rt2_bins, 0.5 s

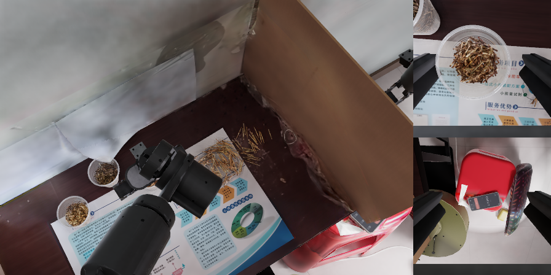R 398 -419 129, 0 1 -100, 0 -100 -1, 78. L 545 86 53, 26 1 -97, 6 -100 0, 78. Camera 266 117 972, 29 -18 -94, -51 -86 0

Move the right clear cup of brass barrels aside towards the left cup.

0 128 128 128 128 128 128 0 129 129 125 126 128 130 63
